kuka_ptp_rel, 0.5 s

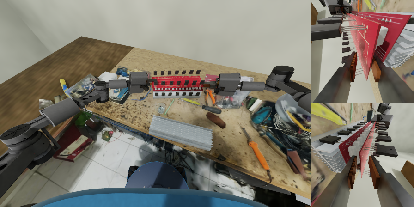R joints 1 55 -33 -10 -69 -18, 631 -277 103, 31 91 -27, -1 29 96, 18. L joints 4 83 -32 12 -39 17, 652 18 100, 35 -89 -28, 0 29 -96, 20. Base. Head 0 56. Camera 187 -2 554, 56 2 -83, 2 -100 -1

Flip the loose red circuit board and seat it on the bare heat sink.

R: PTP_REL {A1 -0.09, A2 0.13, A3 0.01, A4 0.00, A5 0.31, A6 -0.08}
R: GRIP(17.6)
L: PTP_REL {A1 0.02, A2 0.68, A3 0.72, A4 -0.03, A5 -0.08, A6 0.03}
L: GRIP(17.2)
